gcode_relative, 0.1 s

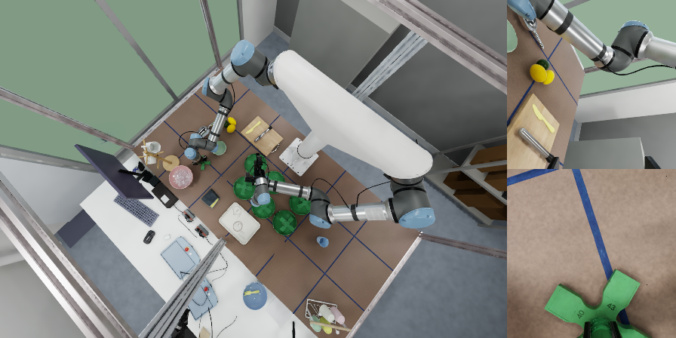R 625 -605 32, 0 -1 -100, -95 32 0, 24. L 333 -224 392, -60 -74 -31, -34 -11 93, 88. Camera 554 -51 1503, -13 -12 -98, -67 74 0

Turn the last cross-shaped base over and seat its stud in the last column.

T1 G91 G1 X-0.8 Y0.4 Z13.4 A0.2 B-0.4 C1.2 S0.0
